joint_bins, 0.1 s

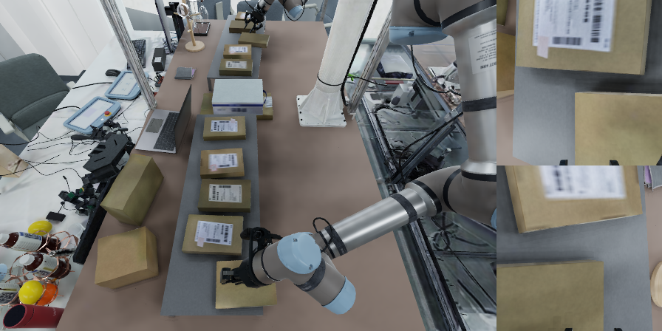R joints 47 -115 117 -43 89 -23, 438 -610 183, 55 -10 -83, 82 -14 55, 40. L joints -92 -73 -77 -158 -126 61, 432 944 188, 52 5 -85, -85 -8 -52, 40. Camera 376 1055 918, 2 -58 -81, -100 -3 0

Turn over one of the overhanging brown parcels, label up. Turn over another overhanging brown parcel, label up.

97 111 134 130 101 152 236 131 137 125 119 131 125 235
